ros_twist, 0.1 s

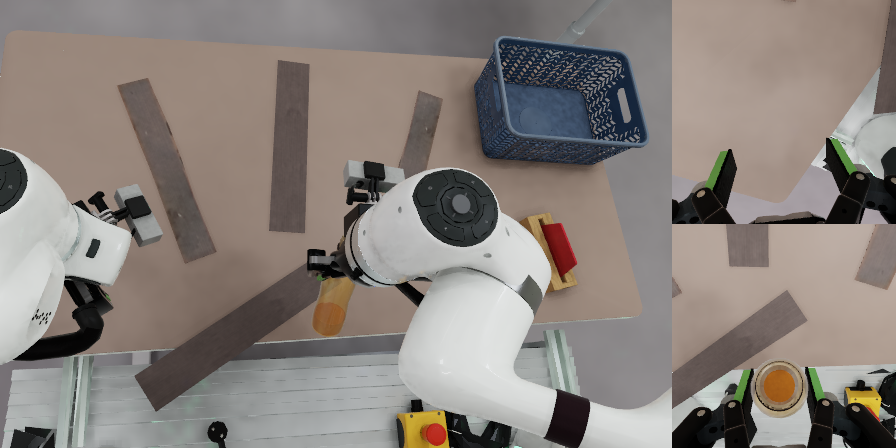R 303 48 164, 7 7 -100, -3 -100 -7, 52. L 316 407 105, 0 0 -100, -84 -54 0, 87. Camera 146 208 857, 31 -21 -93, -5 -98 20

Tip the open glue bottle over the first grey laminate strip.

right_twist: {linear: {x: -0.158, y: 0.217, z: -0.071}, angular: {x: 0.07, y: 0.32, z: -0.01}}
right_gripper: {position: 0.012}
left_twist: {linear: {x: 0.000, y: 0.000, z: 0.000}, angular: {x: 0.00, y: 0.00, z: 0.00}}
left_gripper: {position: 0.087}
